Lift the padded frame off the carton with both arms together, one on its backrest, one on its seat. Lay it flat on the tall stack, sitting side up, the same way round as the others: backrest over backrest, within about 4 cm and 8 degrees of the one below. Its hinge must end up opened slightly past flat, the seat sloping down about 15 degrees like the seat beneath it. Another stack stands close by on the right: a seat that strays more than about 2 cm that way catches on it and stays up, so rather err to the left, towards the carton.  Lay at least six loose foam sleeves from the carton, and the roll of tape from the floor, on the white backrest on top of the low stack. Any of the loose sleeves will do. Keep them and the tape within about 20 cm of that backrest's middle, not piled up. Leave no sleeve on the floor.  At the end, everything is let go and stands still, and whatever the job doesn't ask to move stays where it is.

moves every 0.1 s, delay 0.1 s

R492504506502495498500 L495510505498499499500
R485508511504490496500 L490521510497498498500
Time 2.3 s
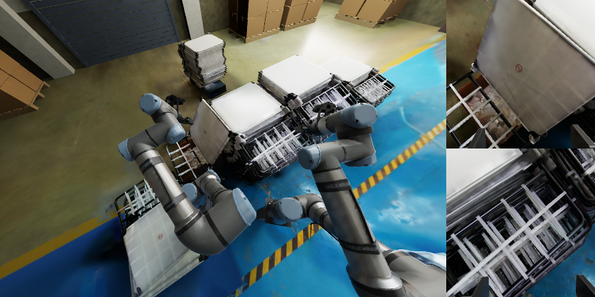C560 R607649358505588547599500488088 L434645379505588548599501489087

R468516523508481491500 L480541521494495495500
R455523532512473488500 L473559529492494493500
R441529540515466484500 L466575536489492492500
R431533544518461482500 L461586540488490491500
R424535544520459480500 L459593543487489491500
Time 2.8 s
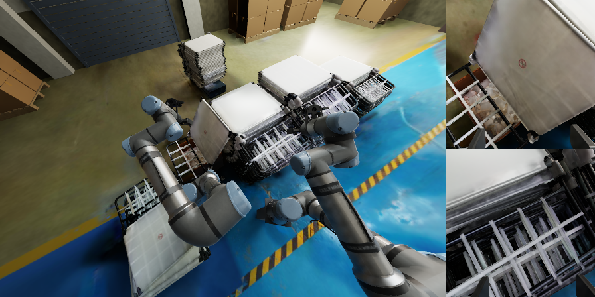C560 R597654365502583556599491509088 L428658385507590542600495494087

R420536543521459478500 L458598544487489490500
R416536540521459477500 L457601544488488490490
R413537537522459476500 L457603543488488490490
R410537532522460475492 L457605542489488491485
R407537527523461474492 L457607541489488491485
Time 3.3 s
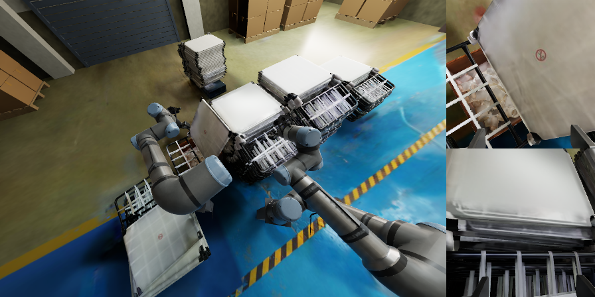C560 R572664378492570571582464544088 L415687399512594531599485507083

R405536521523462473489 L457609540489488491488
R404536516524463472489 L457610540490488492490
R405536511524464472489 L458611539490487492488
R406537507524465471494 L457611539491487492489
R408538502524467471492 L457611539492486493488
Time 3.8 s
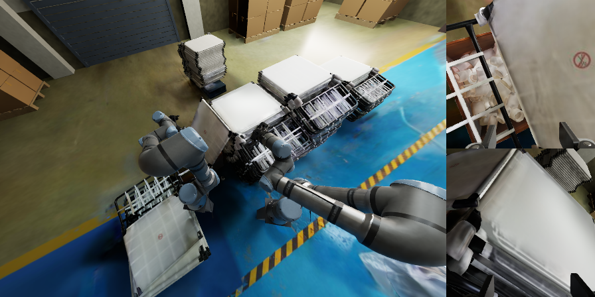C560 R543675385478555581546433558078 L402719411518596523595477521067

R410539499524468471494 L457611539492485493489
R414542497524470470492 L457612538493484493488
R418545495525471470494 L458612538494484493489
R422551494526472469492 L462611535494484494493
R425556493527472467494 L465609532495485494494
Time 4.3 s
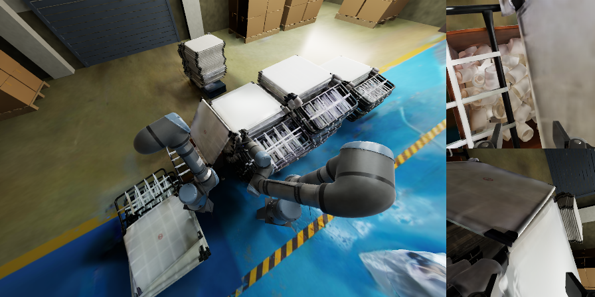C560 R516687385465542584504411546070 L389753422522596518589472538054

R432563493528473466492 L474600527496487495500
R438568494528474465494 L481592522497489496500
R448575496529475465494 L491577517498492497500
R456581497530476465500 L498565513498495498500
R462586499531477465500 L503553510499497499500
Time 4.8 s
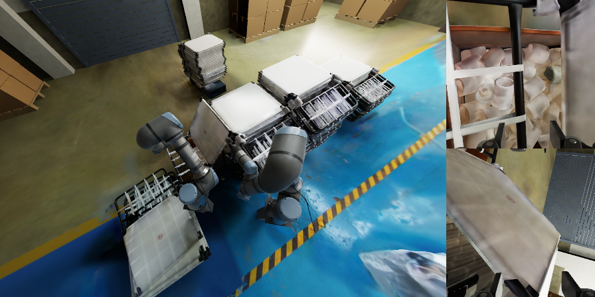C560 R496706383454532583463408514063 L381782430525595517581470550050

R467589501532477466500 L507546509
R472586503531479469500 L508539507
R476582504530480472500 L508534506
R482571505527483477500 L507528505
R486560505524486481500 L506523504
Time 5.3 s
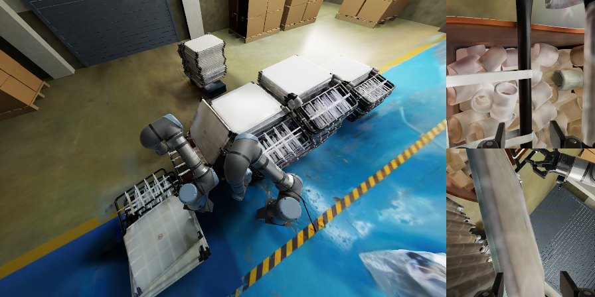C560 R485731383444522580436427475061 L383795432525595517580470552050

R491545504518489486500 L504517503
R494533503513492490500 L503512503
R496521502508495494500 L502507502
R498512501505497497500 L501504502
R499507501503499498500 L501502501
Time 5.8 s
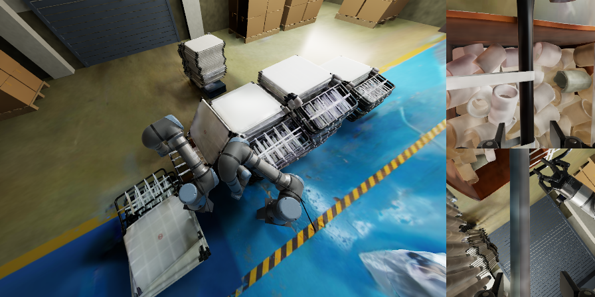C560 R482744384438516577431443456061 L384800433525595517580470552050

R500504500
R500502500
hold
hold
hold
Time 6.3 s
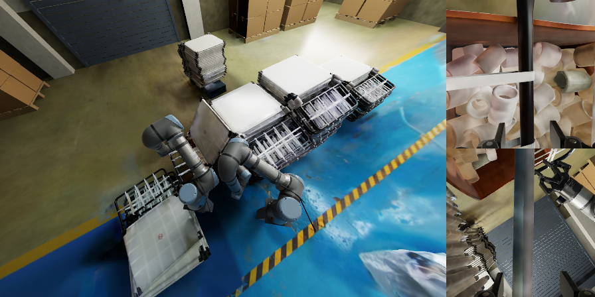C560 R482745384437515577430445454061 L384800433525595517580470552050

R498502507 L502508503
R496503513500499501500 L503515505
R492504519499499501492 L504522507
R490504524499499501492 L505526508
R487505525499499501488 L506529507
R486504525500500501488 L506530507
R486503522500500501489 L506527506
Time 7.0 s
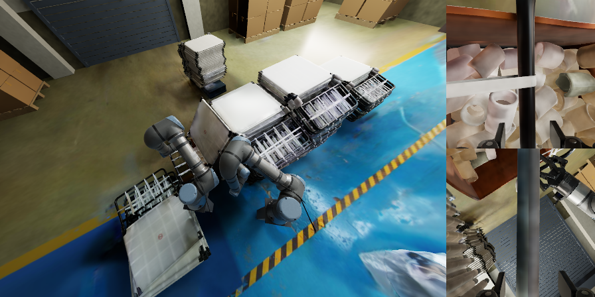C560 R480746390437515576431444454055 L386807435525595517580470551050

R488502519500500500494 L505523505
R492502512500500500479 L503516503500499501480
R495502507500500500482 L502509502500499501480
R498501503500500500460 L501504501500499501460
R500501501500500500460 L500501500500500500460
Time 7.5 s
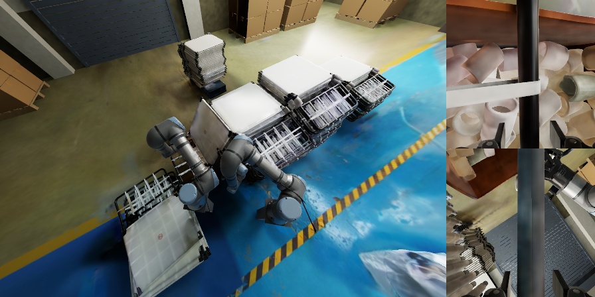C560 R476747394437514576431444454044 L387813436524595517580470552043

R501501500500500500460 L499499500500500500463
R501501499500500500470 L499499500500500500470
R501500499500500500476 L499496499500500500480
R500500499500500500481 L499495499500500500479
R500500499500500500481 L499496499500500500479
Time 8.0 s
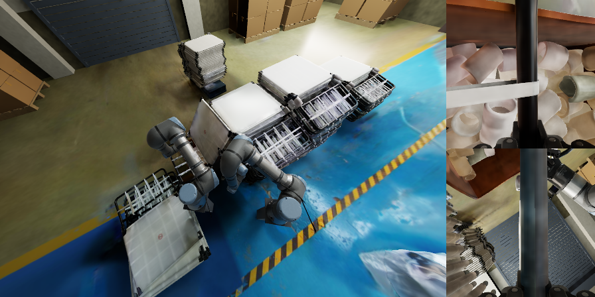C560 R476747395437514576431444454020 L387813436524595517580470552020

R500500500500500500481 L499496500
L500496500
L500497500
L500497500
L500497500
L500497500
R500497499 L500493500
R499493499 L500490500
R499486498 L499483500
R498479497 L499477500
R497465496 L499462499
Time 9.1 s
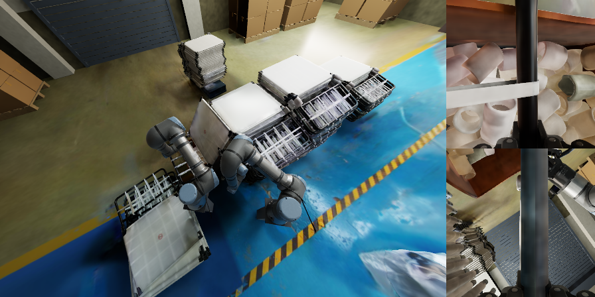C560 R477746394437514576431444454020 L387811436524595517580470552020

R496452495499501500490 L498449498500501500490
R497435494 L498432498
R497422494 L497418497
R499413495499501502490 L498408497
R501408497 L498402496
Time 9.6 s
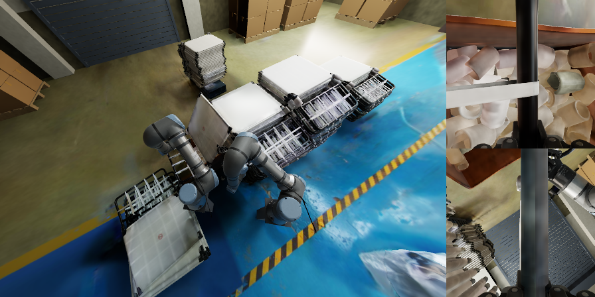C560 R476730393438515577431444455020 L387796436524595517580470551020

R505407500498500504490 L498399497
R508406503498500505490 L499397496
R514408509497499506490 L500397497
R518410513497499508490 L501396498500499500490
R525414522495497510490 L502396499500497500490
